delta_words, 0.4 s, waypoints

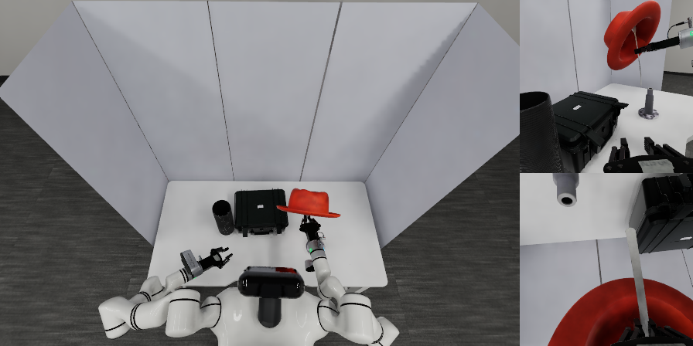R 211 1125 493, -10 25 96, -99 -8 -8, 12. L -143 1220 363, 78 32 54, 57 0 -82, 29. Camera 1430, 0 84 54, 100 0 0

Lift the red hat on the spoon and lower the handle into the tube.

R right 79 down 18 near 34 tipaway 6 cw 5 tipleft 1 close 12 L tipaway 0 open 1
